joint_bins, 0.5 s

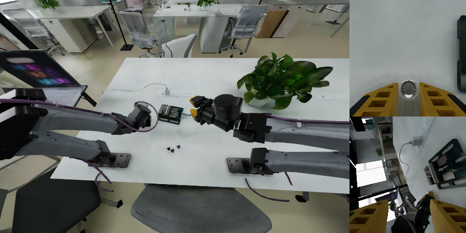R joints 61 65 33 10 21 102, 224 -63 194, 73 59 -35, -32 -17 -93, 46. L joints -46 80 21 4 -31 -35, 255 210 27, 72 0 -70, 0 -100 -1, 20. Camera -79 2 554, 55 4 -83, 4 -100 -2

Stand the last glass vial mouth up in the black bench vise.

132 138 131 134 131 129 126 129 102 150 82 133 122 43
